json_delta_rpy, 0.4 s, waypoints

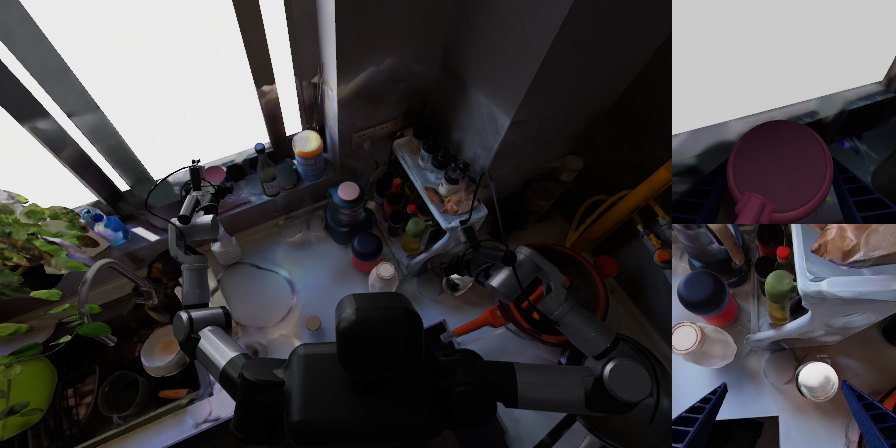R 349 -309 311, 57 17 -81, 30 -95 1, 103. L 687 430 303, 93 1 -37, 1 -100 1, 82. Camera -88 41 1352, 48 0 -88, -5 -100 -2

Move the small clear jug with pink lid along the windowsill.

{"left": {"position": {"x": 11.1, "y": -45.5, "z": -9.6}, "rotation": {"roll": 0.4, "pitch": -0.1, "yaw": 1.0}, "grip": 0.57}}
